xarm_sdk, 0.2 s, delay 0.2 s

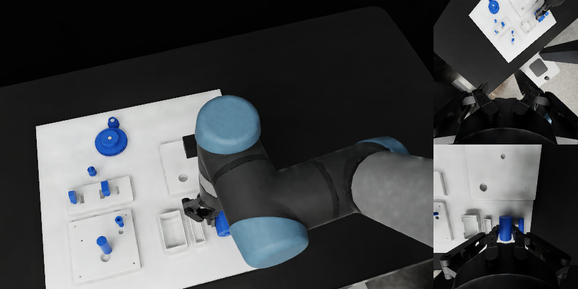R 411 -93 41, 0 0 -100, -4 -100 0, 31. L 326 249 324, 1 1 -100, -69 -73 -2, 85. Camera 149 6 757, 48 -16 -86, -30 -95 1
right.set_servo_cartesian([411.2, -92.6, 40.7, -180.0, 0.3, -2.3])
right.set_gripper_position(308)
left.set_servo_cartesian([325.5, 249.2, 324.0, -179.1, 0.2, -43.4])
left.set_gripper_position(849)

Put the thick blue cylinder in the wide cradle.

right.set_servo_cartesian([411.5, -92.6, 52.3, -180.0, 0.3, -2.3])
right.set_gripper_position(0)
left.set_servo_cartesian([325.5, 249.2, 323.9, -179.1, 0.2, -43.4])
left.set_gripper_position(850)
